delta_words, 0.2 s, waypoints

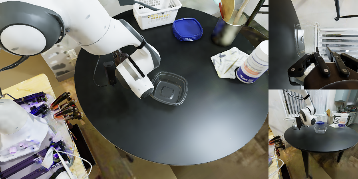R -122 649 636, -50 8 86, -4 -100 7, 30. Camera 780, -1 86 50, 100 1 0

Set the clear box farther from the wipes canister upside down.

R right 6 down 16 near 16 tipnear 7 ccw 1 tipright 4 open 22
